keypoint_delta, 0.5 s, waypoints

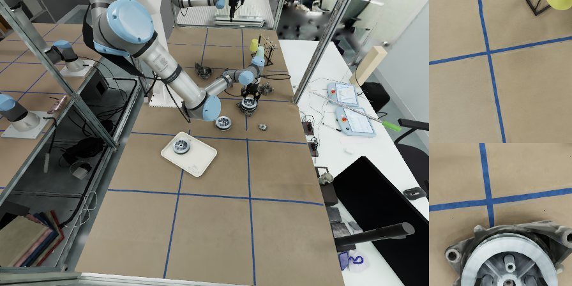R 262 924 1014, 0 100 0, 98 0 -19, 63. L 167 747 1905, 1 100 1, -23 1 -97, 87. Camera 1004, 1 82 57, 100 -1 0

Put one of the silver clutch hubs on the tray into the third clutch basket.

R500506500540500492460500508
